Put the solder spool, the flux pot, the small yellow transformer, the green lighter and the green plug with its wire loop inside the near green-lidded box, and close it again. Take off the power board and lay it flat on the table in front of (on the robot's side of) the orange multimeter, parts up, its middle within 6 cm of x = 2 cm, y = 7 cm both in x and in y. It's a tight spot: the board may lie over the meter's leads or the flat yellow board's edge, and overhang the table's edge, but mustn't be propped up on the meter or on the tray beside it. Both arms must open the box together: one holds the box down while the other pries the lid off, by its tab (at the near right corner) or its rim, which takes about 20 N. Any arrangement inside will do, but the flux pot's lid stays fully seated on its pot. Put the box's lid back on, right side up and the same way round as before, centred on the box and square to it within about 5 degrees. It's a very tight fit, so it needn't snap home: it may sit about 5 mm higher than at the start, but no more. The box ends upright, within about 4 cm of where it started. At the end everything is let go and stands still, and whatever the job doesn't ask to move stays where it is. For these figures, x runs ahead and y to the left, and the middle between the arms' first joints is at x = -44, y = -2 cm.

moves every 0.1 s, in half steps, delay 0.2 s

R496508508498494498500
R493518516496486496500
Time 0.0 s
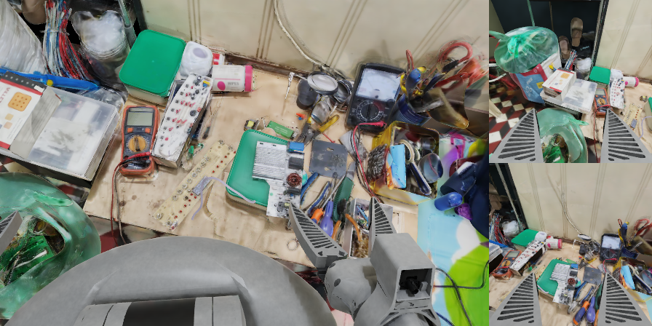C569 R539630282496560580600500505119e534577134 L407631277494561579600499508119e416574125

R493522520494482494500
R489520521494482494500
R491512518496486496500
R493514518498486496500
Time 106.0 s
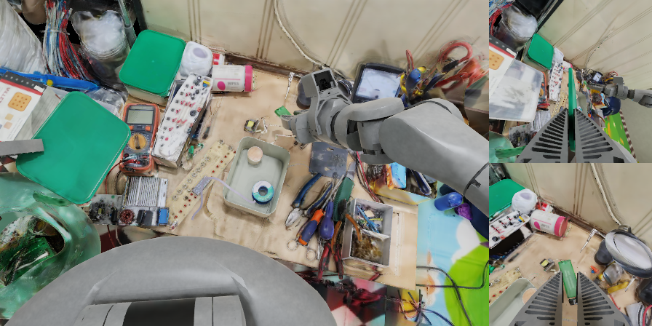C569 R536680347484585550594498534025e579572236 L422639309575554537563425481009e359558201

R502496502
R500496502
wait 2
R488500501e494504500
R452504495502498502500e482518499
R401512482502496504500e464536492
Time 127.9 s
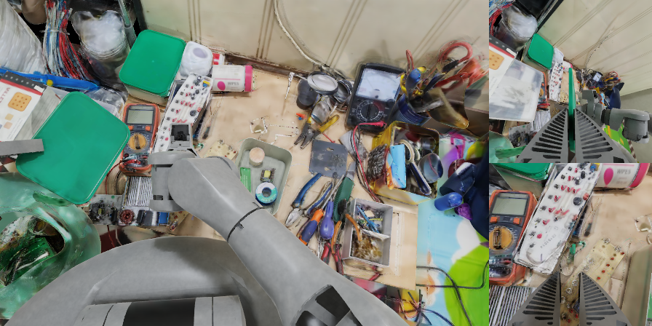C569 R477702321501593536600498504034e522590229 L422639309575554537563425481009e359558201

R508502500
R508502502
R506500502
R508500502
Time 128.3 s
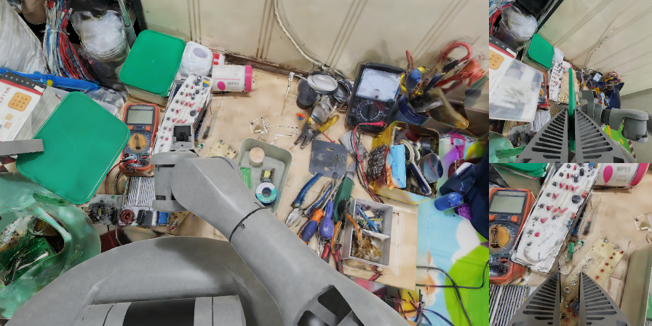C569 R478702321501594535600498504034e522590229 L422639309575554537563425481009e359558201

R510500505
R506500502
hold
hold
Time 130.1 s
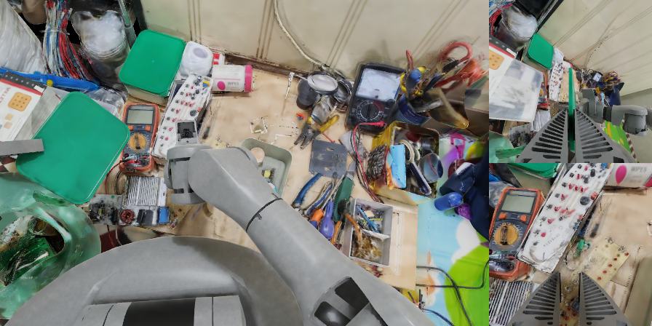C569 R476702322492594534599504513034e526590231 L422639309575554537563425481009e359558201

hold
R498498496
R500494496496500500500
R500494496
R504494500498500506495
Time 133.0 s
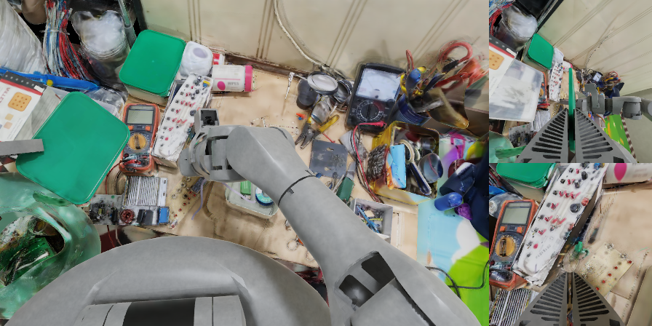C569 R478702326477593528597520513006e530587237 L422639309575554537563425481009e359558201

R498498504
R498498504
hold
hold
hold
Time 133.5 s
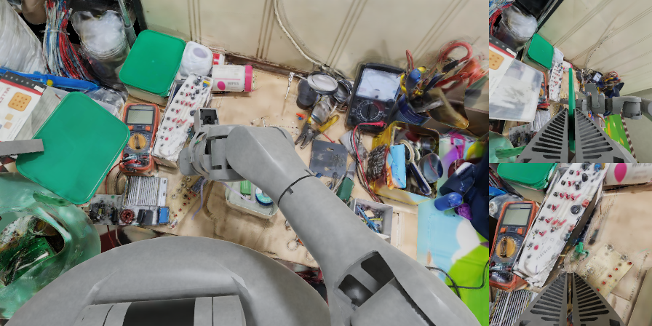C569 R478702327477593529597520513006e530587237 L422639309575554537563425481009e359558201

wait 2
R500500500500510504500
R500500502500518506500
R500502502500522508500
R498502502500522508500
R496502502499522510500
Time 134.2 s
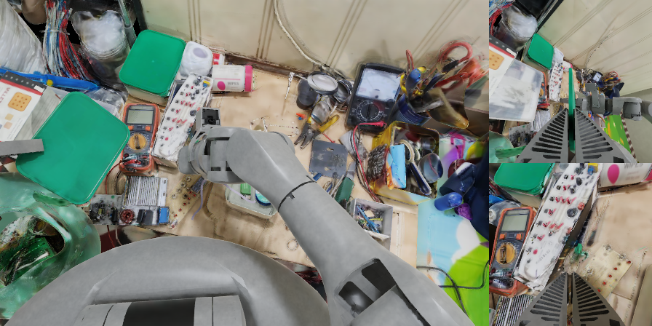C569 R478701328477592531597522506006e530588235 L422639309575554537563425481009e359558201

R496502502499522510500
R496504502500522508500
R496502502500522508500
R496502502499522510500
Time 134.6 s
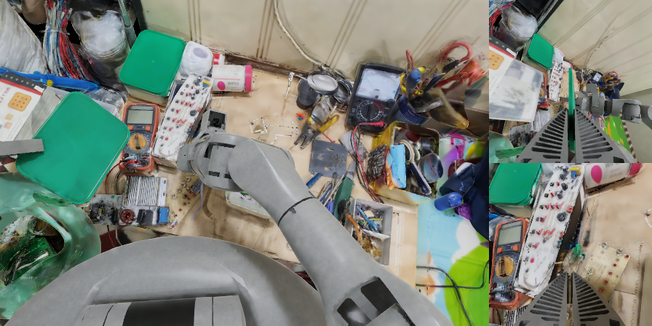C569 R478701330477591535596528491006e530590231 L422639309575554537563425481009e359558201

R498502504499522510500
R498502500500514506500
R498502498500506502500
hold
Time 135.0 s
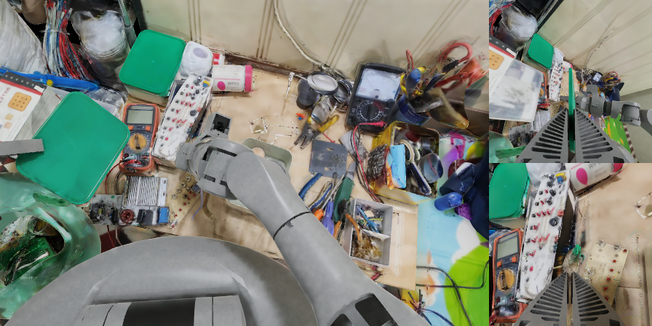C569 R477701331477589539592533479006e529592228 L422639309575554537563425481009e359558201

hold
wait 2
R502498496
R502494492
R508486492498504498500
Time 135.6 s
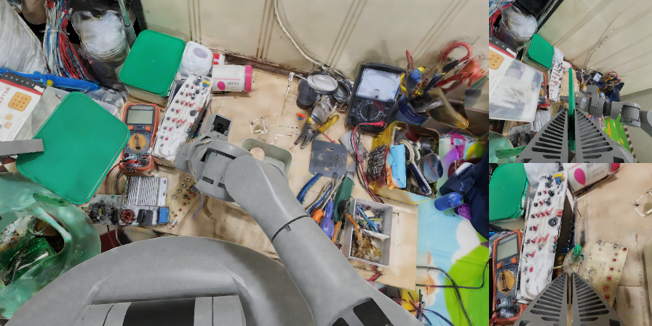C569 R477701331478589540591533477006e528592226 L422639309575554537563425481009e359558201

R512478493500508496500
R514472505502512494512
R517470513502516494512
R511478515502510498508
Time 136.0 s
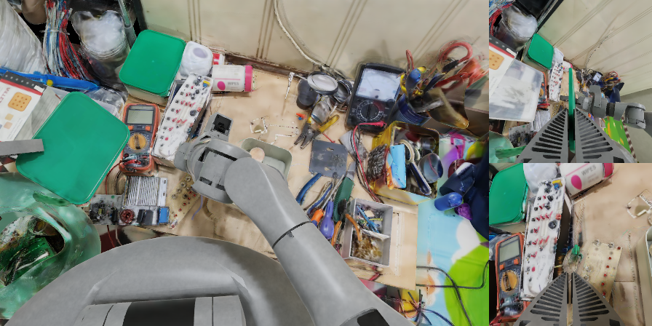C569 R479698330481590540591531473008e529594224 L422639309575554537563425481009e359558201

R503490510
R506498508500502500500
R505498510500504498500
R505494514
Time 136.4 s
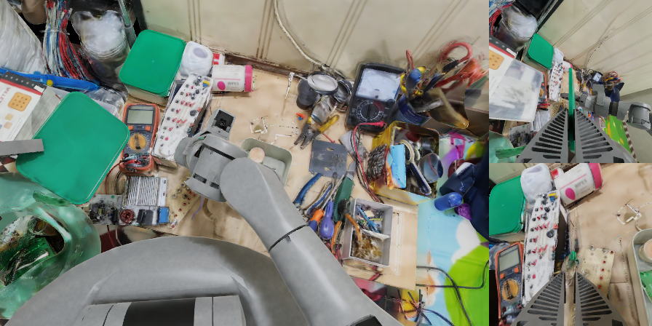C569 R481695332485590542590530468016e529594223 L422639309575554537563425481009e359558201

R505494516
R507494516502502498500
R507494516
R507494516502502498500
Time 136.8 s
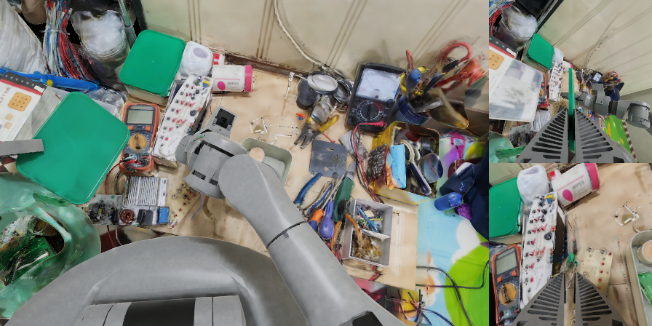C569 R482695333487590542590529466016e528594223 L422639309575554537563425481009e359558201

R507494516
R505492516502504498500
R505494512
R504494508
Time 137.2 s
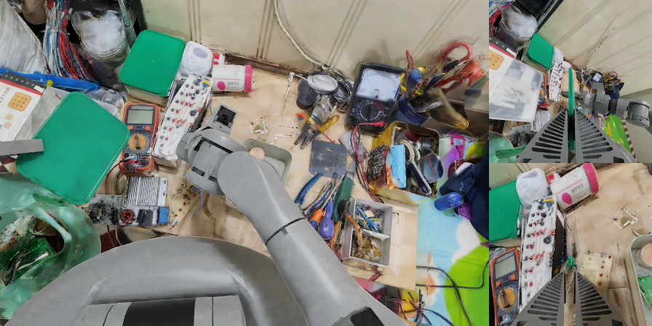C569 R482695335488590542589528465016e527593225 L422639309575554537563425481009e359558201

R506496508
R504496508
R504496508
R502496504
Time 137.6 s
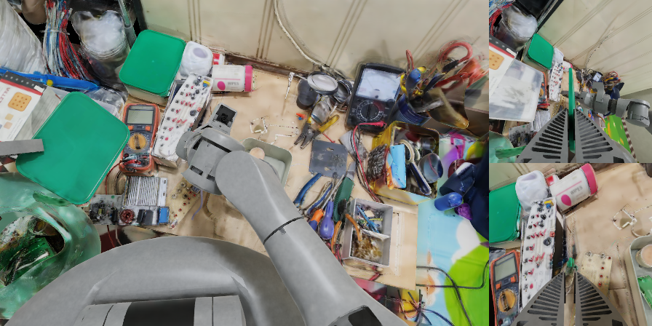C569 R483694335489590543589528464016e527593225 L422639309575554537563425481009e359558201

R502498502
hold
hold
hold
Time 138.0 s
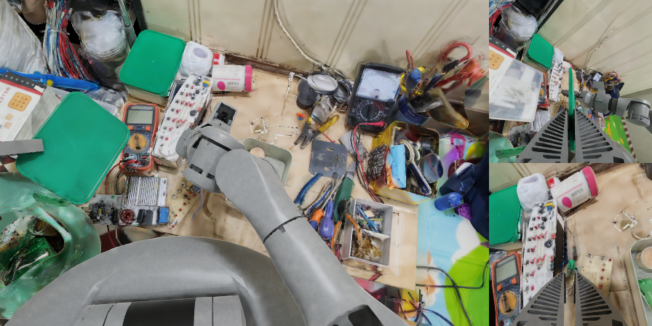C569 R483694336489589543589528464016e527593225 L422639309575554537563425481009e359558201

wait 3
R502500504
R502502506
R501500510
R499498512
R499498512
R499500510
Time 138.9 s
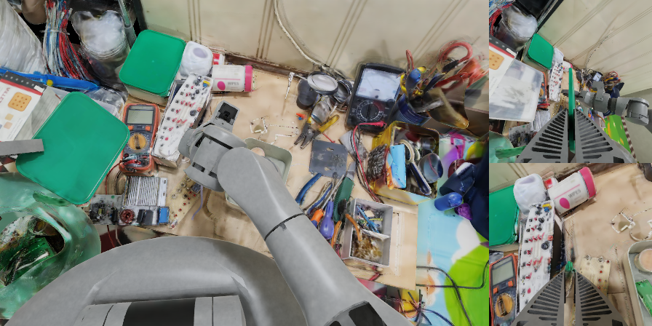C569 R484695337489590543589528464016e526592226 L422639309575554537563425481009e359558201

R497500510
R497500510
R497498510502498502500
R497498510
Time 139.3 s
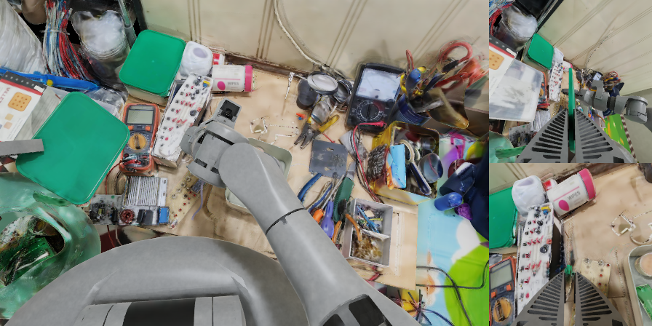C569 R485695338489590543589528464016e526592227 L422639309575554537563425481009e359558201

R501500510
R501502510
R499500510
R496500508
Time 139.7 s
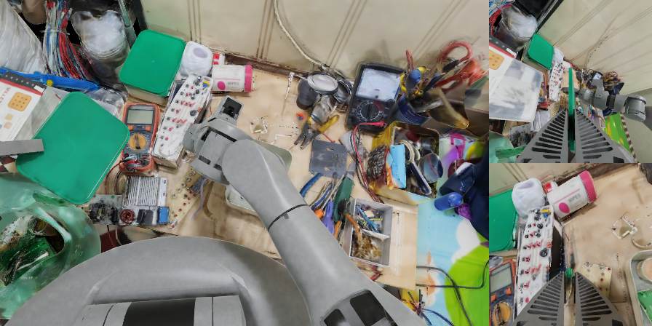C569 R486695340489589544589529464016e526591229 L422639309575554537563425481009e359558201

R496500508
R496500508
R495500510500496500500
R496498508
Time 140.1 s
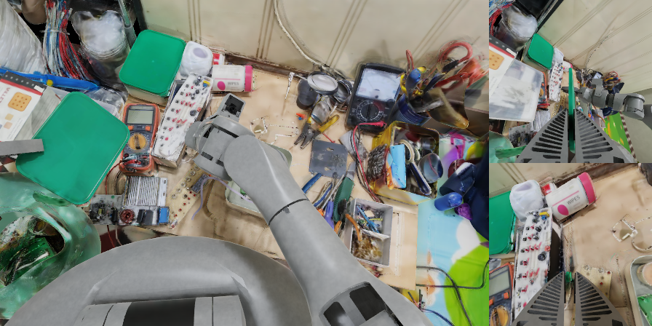C569 R487696342489589544589529464016e526590231 L422639309575554537563425481009e359558201

R494500504
R492506502
R492508502
R494506506
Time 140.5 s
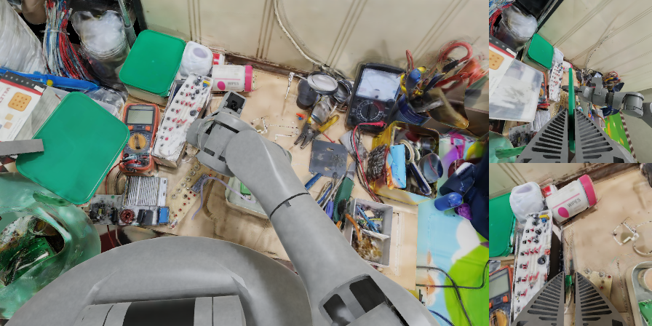C569 R487696343488589544589529465016e525589233 L422639309575554537563425481009e359558201

R494504508
R494504508
R492504506
R492504506
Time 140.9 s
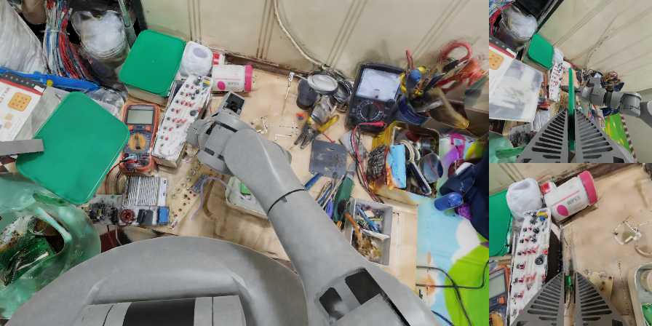C569 R487698344488589543589528465016e524587234 L422639309575554537563425481009e359558201

R494506506
R494506508
R494504508
R492500506
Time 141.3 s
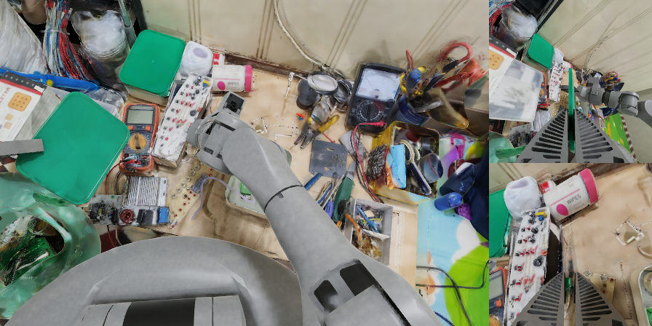C569 R487699345488589543589529465016e522586236 L422639309575554537563425481009e359558201

R492502504
R492504504
R492506504
R492506502
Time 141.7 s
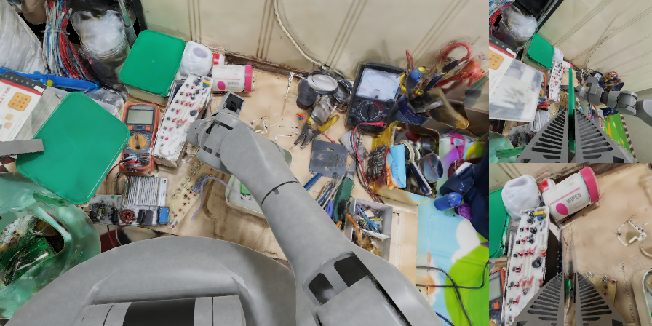C569 R487701346488589543589529465016e520583238 L422639309575554537563425481009e359558201

R492506502
R492504506
R492504504
R490502503
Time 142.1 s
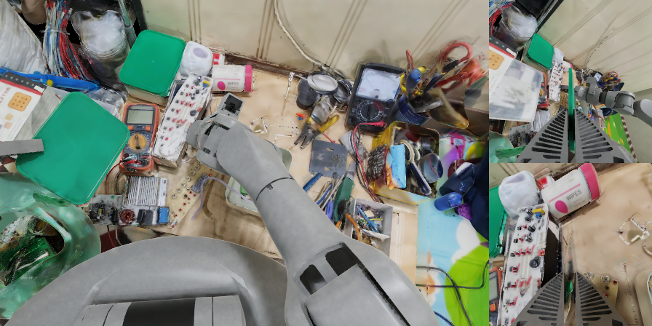C569 R486703346488589543589529465017e517581240 L422639309575554537563425481009e359558201

R492500504e477478513
R492498502
R490498499
R492498500
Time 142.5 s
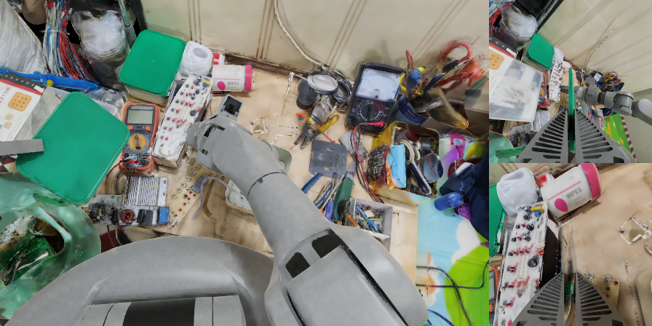C569 R486704346488589544590528466017e513576243 L422639309575554537563425481009e359558201

R494498502
R496498502
R496498502
R496498502
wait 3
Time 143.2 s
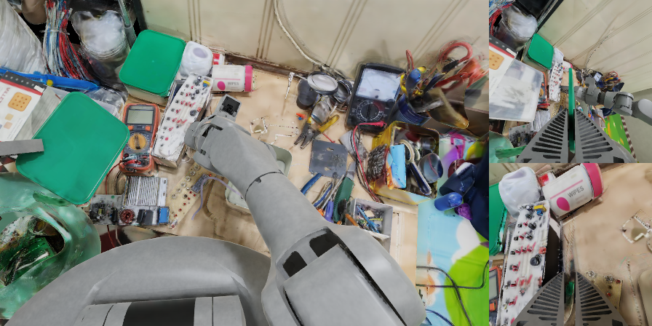C569 R485703346488589544589529466017e512576243 L422639309575554537563425481009e359558201

hold
R500500498e504506494
R498500496e517524483
R503504484e528538472
R507504486e521528475
R499510480e511516485
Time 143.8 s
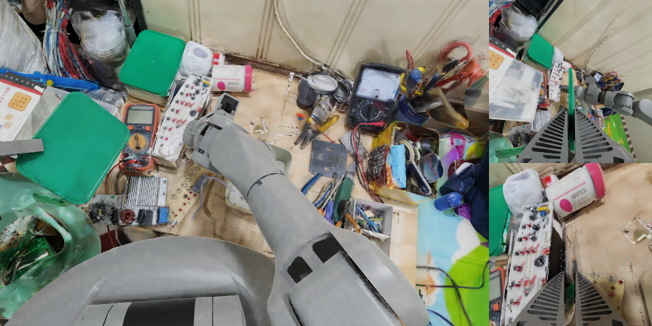C569 R484702347488589544589529466017e514578242 L422639309575554537563425481009e359558201

R501508488
R502504494
R500504496
R500502496
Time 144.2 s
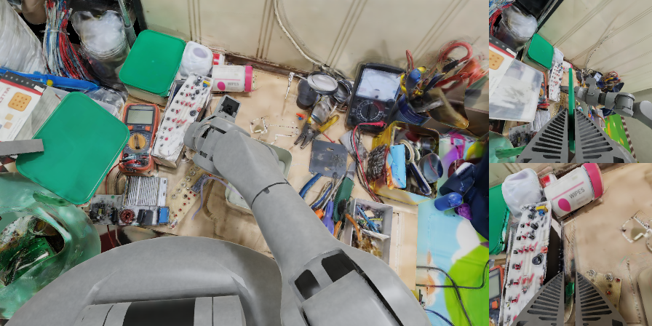C569 R485703345488589544589529466017e516581239 L422639309575554537563425481009e359558201

hold
hold
R500504496
R500502496
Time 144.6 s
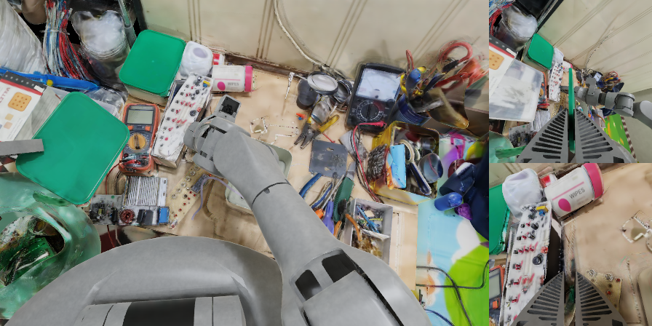C569 R485703345488589544589529466017e516582239 L422639309575554537563425481009e359558201

hold
hold
R502504498
hold
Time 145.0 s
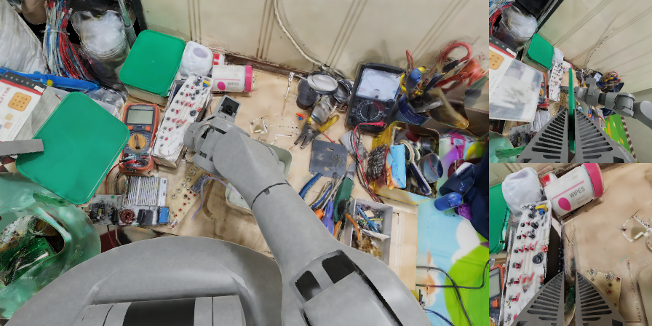C569 R485703345488589544589529466017e516582239 L422639309575554537563425481009e359558201

R498496504
R498494506
hold
R502504498
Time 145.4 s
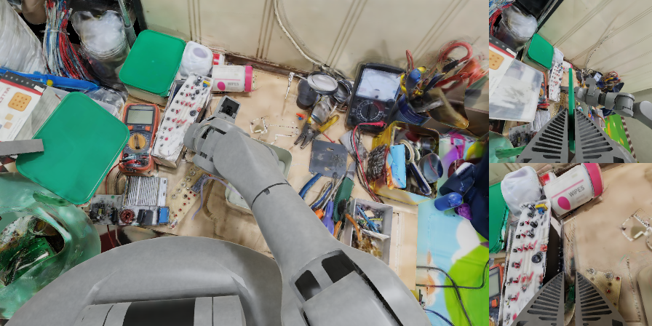C569 R485703345488589544589529466017e516582239 L422639309575554537563425481009e359558201

hold
R498496504
R498496504
hold
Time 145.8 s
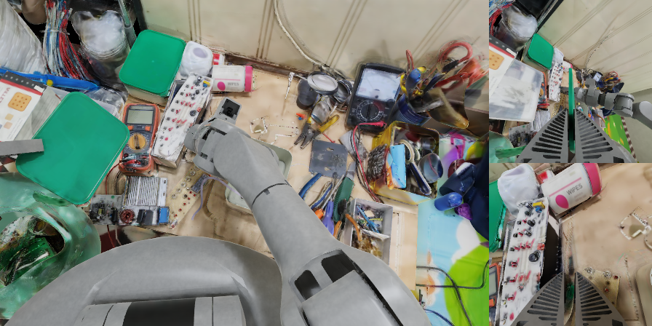C569 R485703344488589543589529466017e516581239 L422639309575554537563425481009e359558201

R504504496
hold
hold
hold
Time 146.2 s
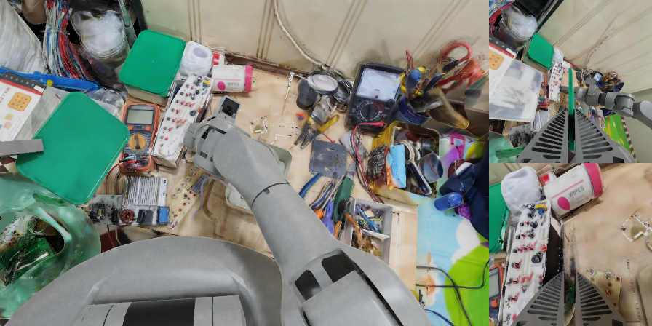C569 R485703345488589544589529466017e517582238 L422639309575554537563425481009e359558201

hold
R502486500500500500505
R504470500502502500505
R507460486502502494511
R510460470501502488510
R502476470499500490506
R497492476
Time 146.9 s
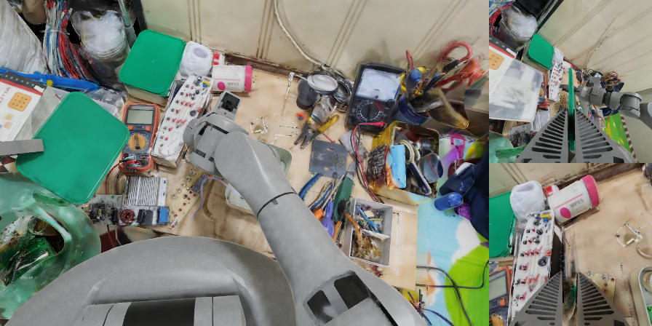C569 R486696344492589545590526465026e521587233 L422639309575554537563425481009e359558201

R495498482498500496500
R495500484
R493498486500500498500
R497498488500500496500
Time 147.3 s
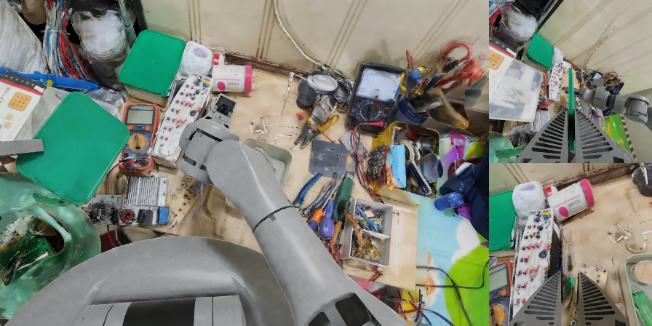C569 R486694340496590544591521465028e522590228 L422639309575554537563425481009e359558201

R497498490
R494496492
R496496492500500498500
R498498492e486500493
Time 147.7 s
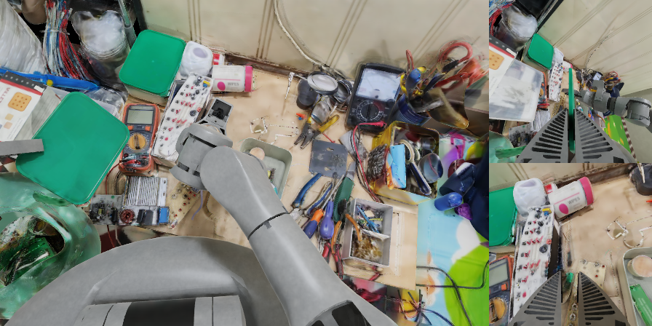C569 R486694337498590544591520465028e522591226 L422639309575554537563425481009e359558201

R496498492500500496500
R489500485
R491498487498498498500
R495498490
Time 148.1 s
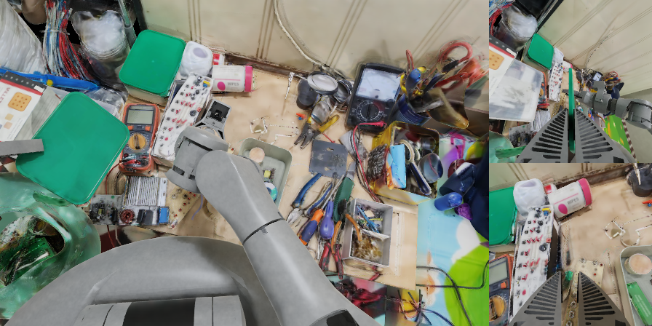C569 R486693336500590544592518464028e520592224 L422639309575554537563425481009e359558201

R495498490498500498500
R495500490498500496500
R494498494
hold
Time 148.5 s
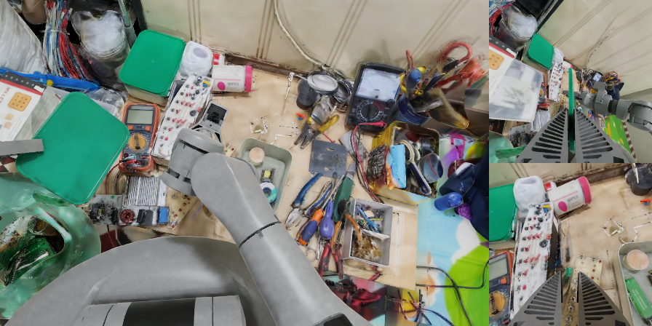C569 R485693334502590543592516464028e520592223 L422639309575554537563425481009e359558201

hold
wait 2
R500500498502484498500
R500502496502468494500
R506504496502460492500
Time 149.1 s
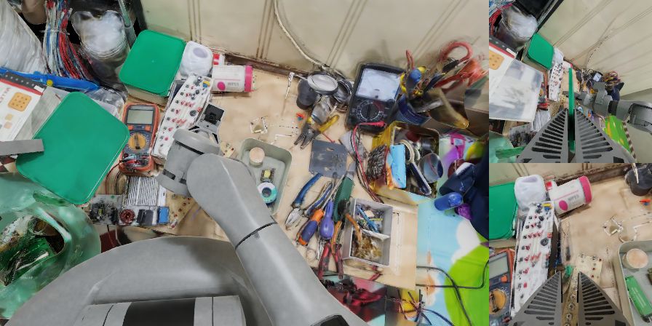C569 R484692334501590543593515466028e520592223 L422639309575554537563425481009e359558201

R508502500502460492500
R510498505502462492500
R508496504502462492500
R508496506502460492500
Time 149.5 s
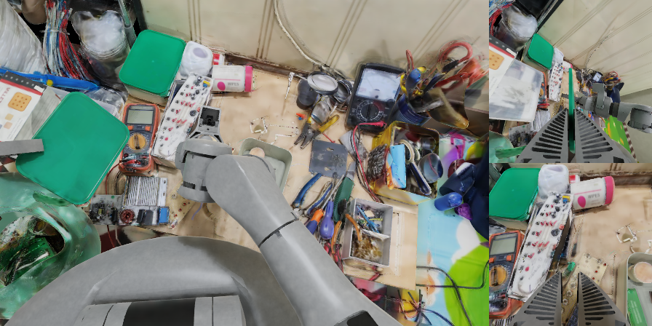C569 R484694331494590544599511492028e528593224 L422639309575554537563425481009e359558201

R510496507504460492500
R512494507504462492500
R510496505502462492500
R510496507502462492540
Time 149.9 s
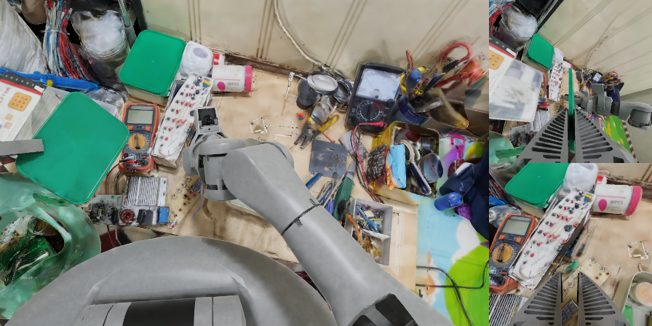C569 R484694330486589543598506520028e536592228 L422639309575554537563425481009e359558201

R512494509502462492540
R512494509502462492528
R511492511504464492510
R511492511504464492500
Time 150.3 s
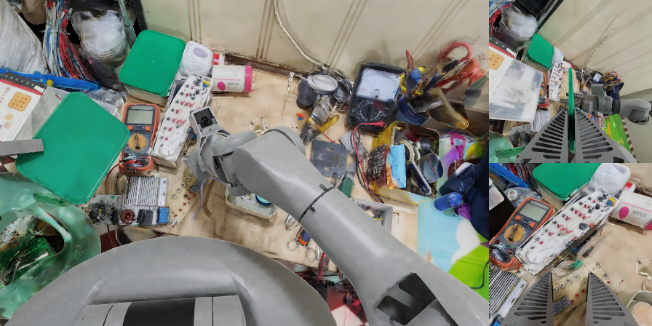C569 R484695329479590538588501547067e543589233 L422639309575554537563425481009e359558201

R507492512504462492500
R505490514504462494500
R505488514504462494500
R505488516504480496500
